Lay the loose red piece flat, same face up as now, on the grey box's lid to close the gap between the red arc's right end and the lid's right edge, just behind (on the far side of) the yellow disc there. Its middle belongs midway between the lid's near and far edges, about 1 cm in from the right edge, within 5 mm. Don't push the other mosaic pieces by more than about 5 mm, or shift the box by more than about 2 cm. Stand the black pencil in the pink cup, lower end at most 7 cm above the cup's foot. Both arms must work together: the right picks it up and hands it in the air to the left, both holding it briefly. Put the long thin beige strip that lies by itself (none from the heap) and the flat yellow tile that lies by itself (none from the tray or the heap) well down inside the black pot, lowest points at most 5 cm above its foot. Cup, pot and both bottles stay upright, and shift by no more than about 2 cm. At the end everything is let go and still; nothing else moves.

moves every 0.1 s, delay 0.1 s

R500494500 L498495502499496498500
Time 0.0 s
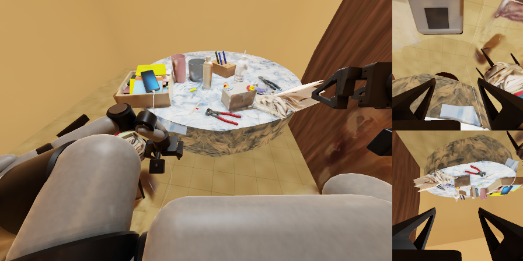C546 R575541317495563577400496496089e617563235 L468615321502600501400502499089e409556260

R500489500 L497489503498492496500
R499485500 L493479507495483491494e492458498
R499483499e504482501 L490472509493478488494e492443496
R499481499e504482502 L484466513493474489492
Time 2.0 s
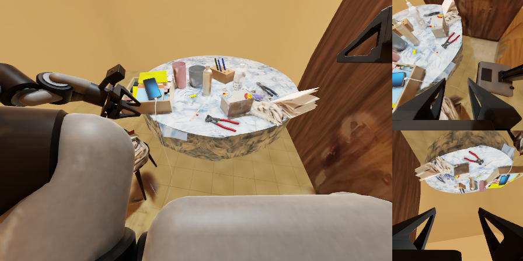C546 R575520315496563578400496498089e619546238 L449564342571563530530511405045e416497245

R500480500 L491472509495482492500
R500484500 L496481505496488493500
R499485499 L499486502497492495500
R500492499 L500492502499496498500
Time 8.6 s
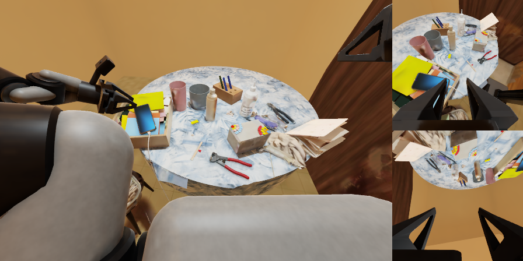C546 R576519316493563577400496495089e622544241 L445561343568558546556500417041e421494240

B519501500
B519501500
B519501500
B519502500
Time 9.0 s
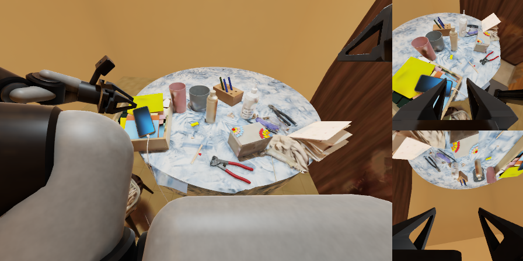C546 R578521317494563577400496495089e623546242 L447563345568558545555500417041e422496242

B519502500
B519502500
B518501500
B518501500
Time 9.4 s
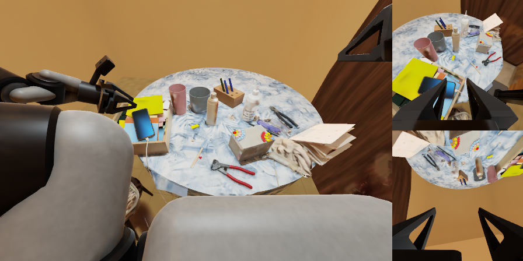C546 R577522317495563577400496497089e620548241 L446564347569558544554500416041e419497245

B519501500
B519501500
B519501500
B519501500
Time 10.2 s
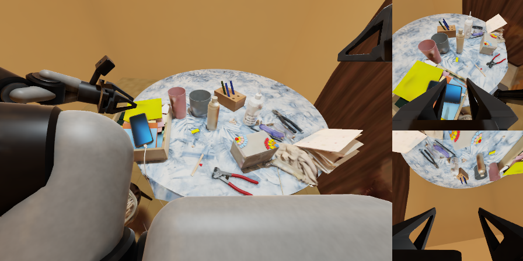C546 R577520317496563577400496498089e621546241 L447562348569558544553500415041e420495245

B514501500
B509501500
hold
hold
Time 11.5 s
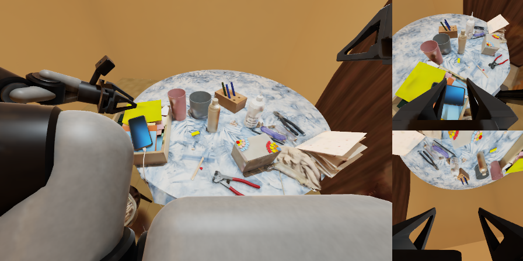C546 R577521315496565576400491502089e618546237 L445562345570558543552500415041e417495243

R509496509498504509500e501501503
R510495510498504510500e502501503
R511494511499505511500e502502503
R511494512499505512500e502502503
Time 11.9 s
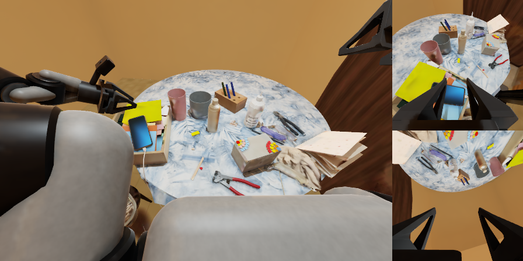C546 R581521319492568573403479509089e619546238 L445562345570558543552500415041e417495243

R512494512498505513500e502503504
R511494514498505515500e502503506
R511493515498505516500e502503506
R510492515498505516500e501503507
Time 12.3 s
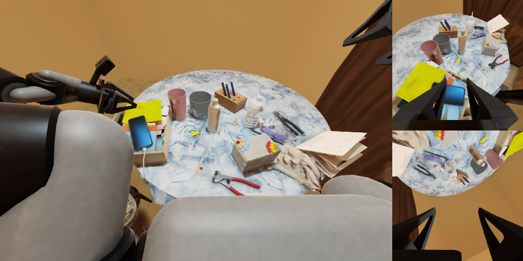C546 R586521325484569570409462518089e619548240 L445562345570558543552500415041e417495243

R509493517498504517500e501503509
R508493518498504518500e501504510
R506493518498503518500e501504511
R503492519498502519500e500504513
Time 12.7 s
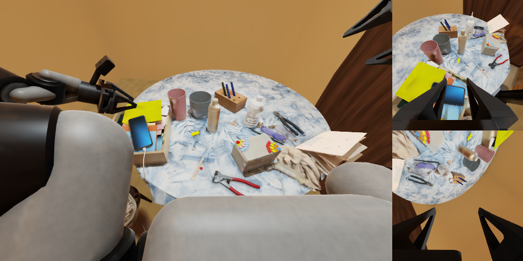C546 R590522333472569567422443526089e620549243 L445562345570558543552500415041e417495243

R500491521497502519500e500503515
R497491522497501519500e499503517
R492490523497500519500e499502518
R487490523496499519500e498501519
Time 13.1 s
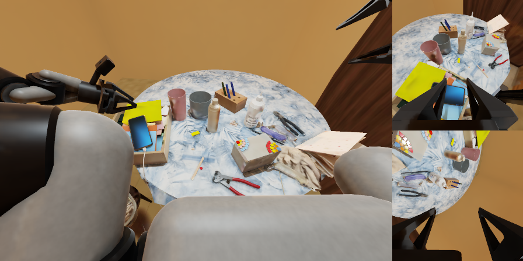C546 R589522342456564563440427532089e620551249 L445562345570558543552500415041e417495243

R482490524496498519500e497500521
R477489524496497518500e496499522
R472489523495497517500e495498524
R466488522494496515500e494496525
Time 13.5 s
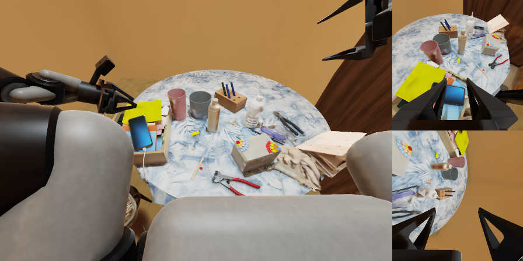C546 R581522352438556555459417538089e619551257 L445562345570558543552500415041e417495243

R458488520493494514500e492493526
R452488517493493513500e491491527
R447488514493493511500e490490527
R442489511493492509500e488487527
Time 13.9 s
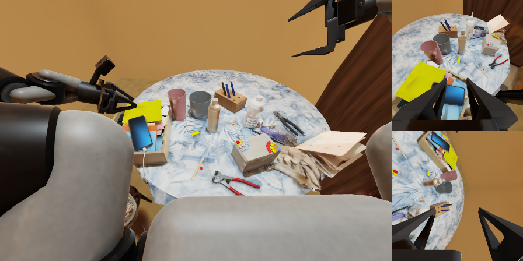C546 R564522360424549543472416547089e616549267 L445562345570558543552500415041e417495243

R438491506492491506500e487485527
R435492501492491504500e486482526
R433494497492492502500e485480525
R432499492492492500500e483479523
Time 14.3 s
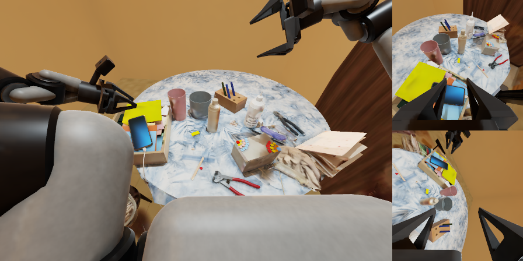C546 R538523362416549525472422556089e611544277 L445562345570558543552500415041e417495243

R431502486493491497500e482478522
R432507481493492495500e481476520
R436511477493493493500e481475518
R441516473494493491500e480474516
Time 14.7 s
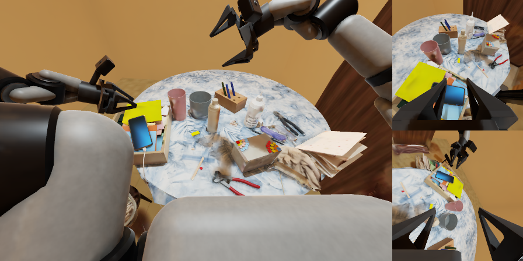C546 R511529356417556508461433563089e604536286 L445562345570558543552500415041e417495243

R445521470495493490500e479474514
R451525468496494488500e479473512
R459530468497495486500e479473509
R466533469498496486500e479473507
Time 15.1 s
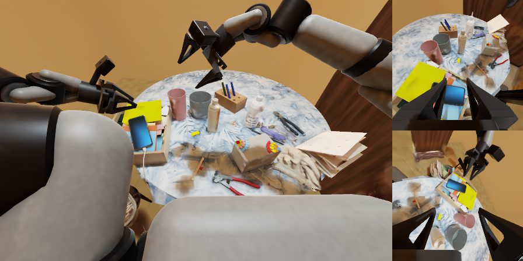C546 R491542344428569494445447564089e596527291 L445562345570558543552500415041e417495243

R474536470499497485500e480474505
R482538472500498484500e480474503
R489538474502498484500e480475502
R496538477503499483500e481476500
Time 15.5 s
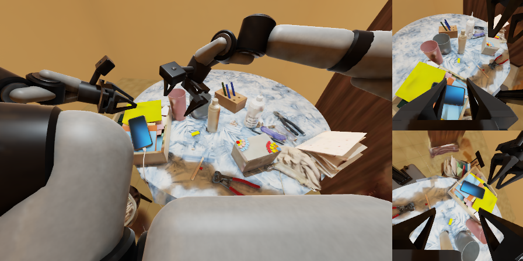C546 R482560331445583488432464564089e589518293 L445562345570558543552500415041e417495243

R503538480503499483500e481477499
R507536483503499484500e482478498
R512533487504500485500e484480497
R516530492505501486500e485481496
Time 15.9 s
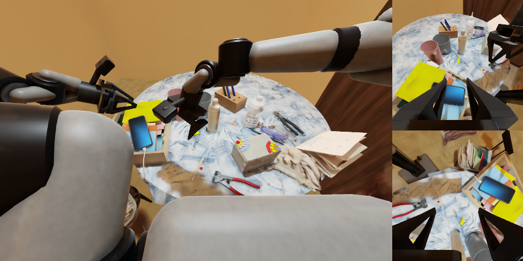C546 R484577322467594489424481562089e582510292 L445562345570558543552500415041e417495243

R519527494505500487500e486482495
R520523495505500487500e487484495
R520520499506501488500e488486496
R519516500506500490500e489487496
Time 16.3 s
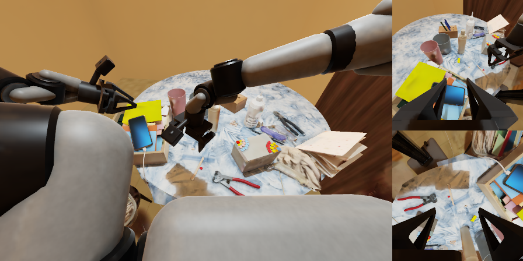C546 R493589319485599493422493563089e577504291 L446562345570558543552500415041e417495243

R518514500505500491500e491489496
R516510502504501493500e492490496
R512507501503500494500e493492497
R509504501503500496500e495494498
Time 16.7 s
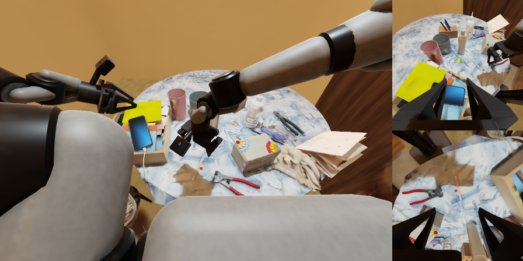C546 R500595318497600498422499563089e574501290 L446562345570558543552500415041e417495243

R505501502502500497500e496495498
R502500502e498497499
hold
R500499502
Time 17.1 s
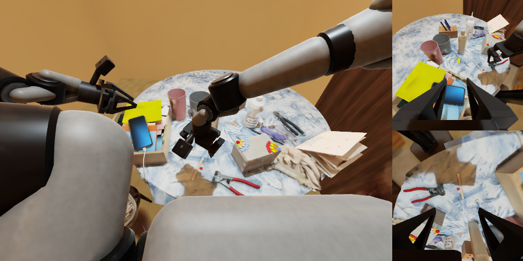C546 R502596318500600499422501563089e573499289 L446562345570558543552500415041e417495243

R500499502
R500499502
hold
R501501501501496500500
R501503501501493500500
R501509499499485500490
R500513500499478500490
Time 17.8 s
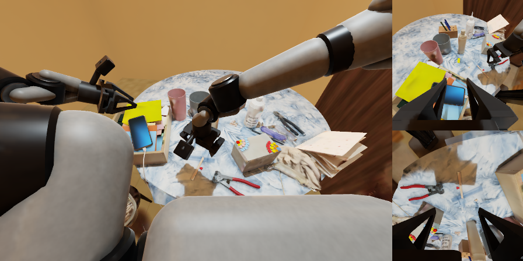C546 R502597319500600501417500556087e573500289 L446562345570558543552500415041e417495243

R501516499499475500486
R502519496499473500492
R501519497499473500487
R499519498499473500491
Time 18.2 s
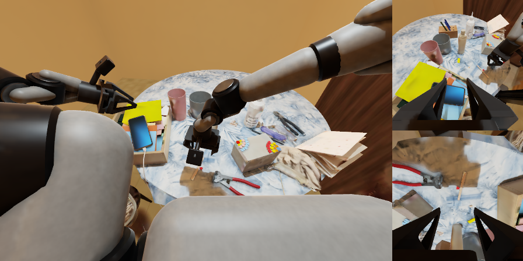C546 R503603320501600502403500523068e572502291 L446562345570558543552500415041e417495243

R498518498498473500487
R499519497498472500492
R500519497498472500487
R500519496498473500491
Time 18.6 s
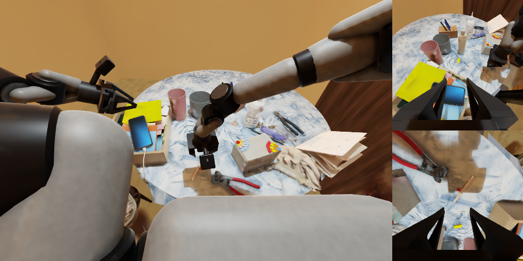C546 R503610321501600503401502483050e569507295 L446562345570558543552500415041e417495243

R499519496498473501487
R499519495498473501492
R499517495498474500491
R498516495498475500495
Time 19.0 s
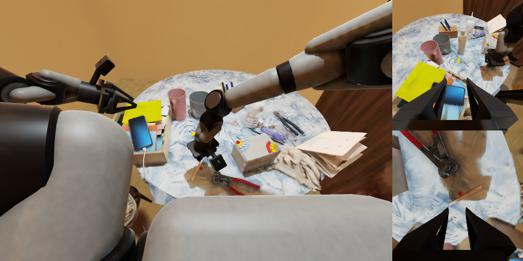C546 R504617322501600503416502447034e565513299 L446562345570558543552500415041e417495243

R497513496499480500500
R496510496498484501500
R496506496498488501500
R497504497499493501500
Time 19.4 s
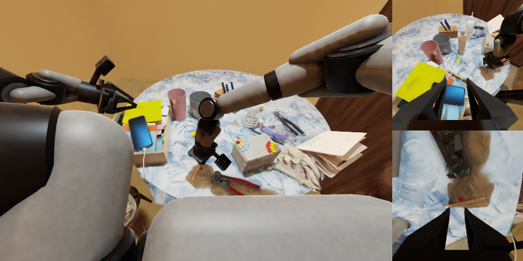C546 R504622321501600503433503426030e562517301 L446562345570558543552500415041e417495243

R498502496499497501500
R498500496
R499499496
R499500496
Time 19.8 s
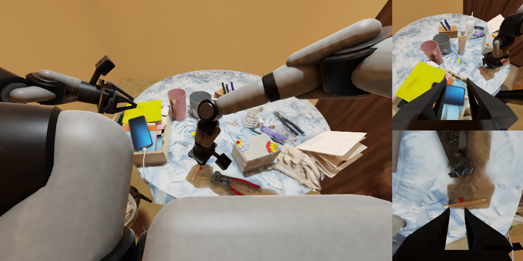C546 R504623322501600503436503423030e562518301 L446562345570558543552500415041e417495243

R499500497
R499499497
R499499499
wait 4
R499504498499498500500
R498510496499497500500
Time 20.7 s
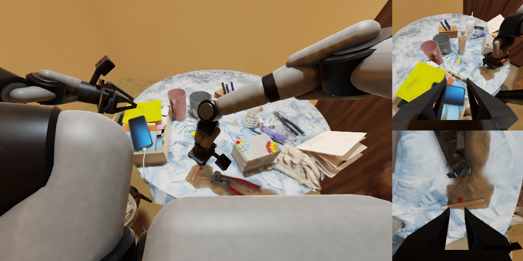C546 R503624321500600502437501422030e562519301 L446562345570558543552500415041e417495243

R498516496500497499500
R498519497
R501517498
R501512500
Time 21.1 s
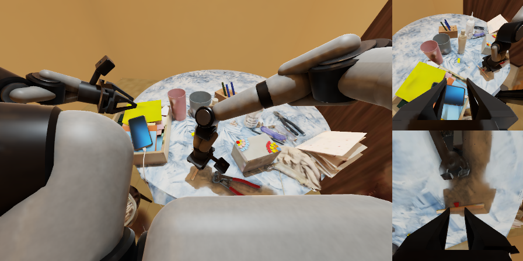C546 R502629319500600501440501420030e560523303 L446562345570558543552500415041e417495243

R501507501
R501506501
R502507501
R501507501
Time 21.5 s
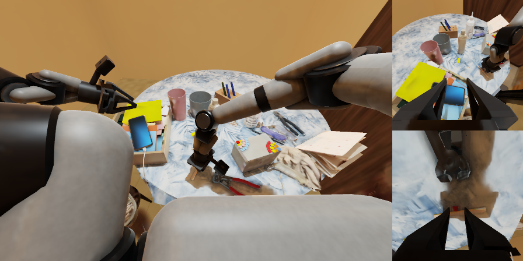C546 R502632319501600501440501420030e560525303 L446562345570558543552500415041e417495243

R501505500
R501502500
R501502501
R501502501
hold
R501501501
R501501501
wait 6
R501500501
R500499501
R500500501500499500494
R500500501500499500494
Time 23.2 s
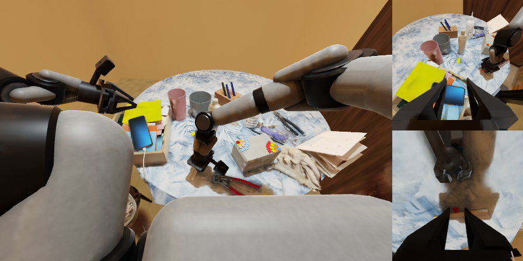C546 R502633319500600501440501420028e560526303 L446562345570558543552500415041e417495243

R501500501501500500488
R502499500500500500488
R500498500500500500489
R500498501500500500492
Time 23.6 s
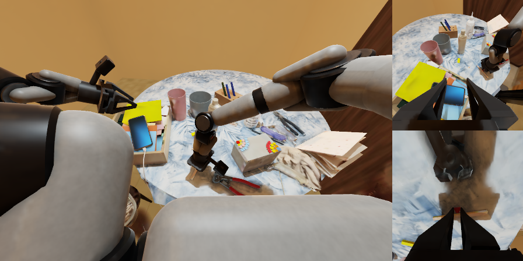C546 R502633319500600501440501420012e559526303 L446562345570558543552500415041e417495243

R500499501500500500493
R500499500500500500495
R500499500500500500495
R500499501500500500504
R500499501
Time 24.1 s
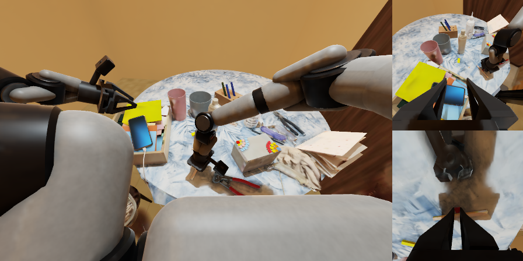C546 R502633319500600501440501420011e559526303 L446562345570558543552500415041e417495243

hold
hold
R500490499500502500500
R500480500500504500500
R500460501500509500500
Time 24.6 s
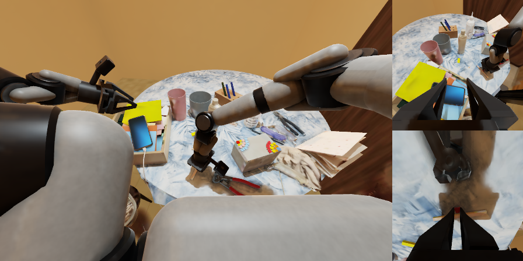C546 R502632318500600500439500421011e560524303 L446562345570558543552500415041e417495243

R501444505501513500500
R513444508502514500500
R526452511502515500500
R546468514501516499500
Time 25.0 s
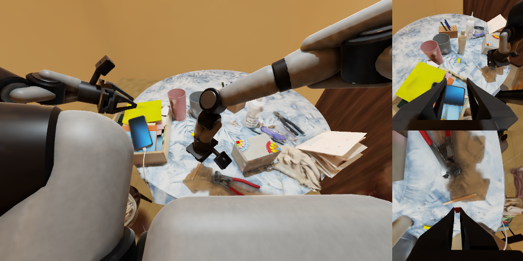C546 R504612319499600500427499432011e565511298 L445562345570558543552500415041e417495243

R557478517501516499500
R565485516500517499500
R565486513499516500500
R564486514500516501500
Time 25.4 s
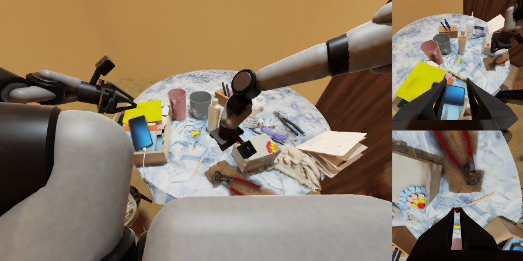C546 R527604325501600501413501450011e579502288 L445562345570558543552500415041e417495243

R566487515500516501500
R568487516500515500500
R568486517501515499500
R564487515501515499500
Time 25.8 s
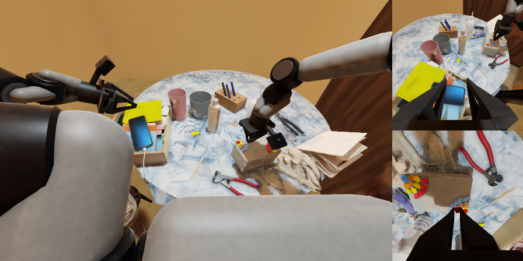C546 R553599330500600500405500469011e589500278 L445562345570558543552500415041e417495243

R561488513500515500500
R550493511500512500500
R539497509500510500500
R517505504500506501500
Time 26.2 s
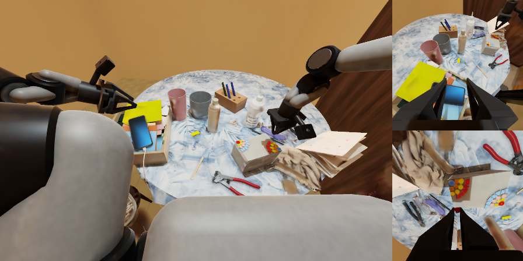C546 R577595335502600501401502489011e594500272 L446562345570558543552500415041e417495243

R504511500500504501500
R498509499
R498504500
R499502499
